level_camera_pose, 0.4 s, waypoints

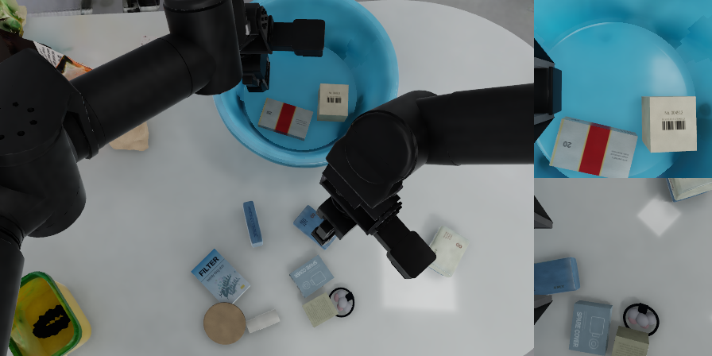R 118 771 168, -1 100 -1, -76 -1 -65, 64. L -12 763 439, 19 97 17, -6 18 -98, 40. Camera 848, 0 95 30, 100 0 0
R530693292499600499424499435064 L497691360519597517494518402040

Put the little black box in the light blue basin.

R522697294500600500436500423065 L497698361518597517495518402037
